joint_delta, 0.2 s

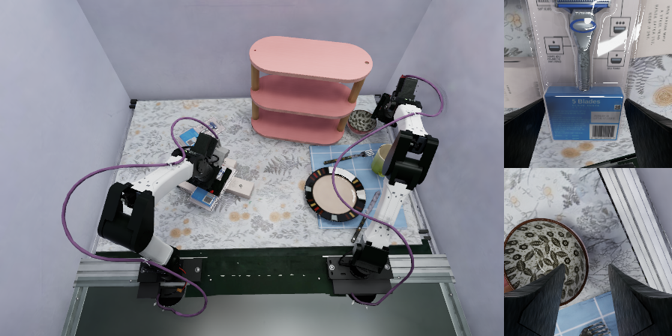R joints -19 135 115 -29 -3 10, 561 -483 83, 64 -17 -75, -42 -89 -16, 47. L joints -23 88 56 -40 1 6, 272 192 65, 29 -14 -95, -47 -88 -2, 85. Camera -184 27 957, 51 1 -86, -1 -100 -2

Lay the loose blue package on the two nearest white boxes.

R500500500500500500499 L505505494518516512470
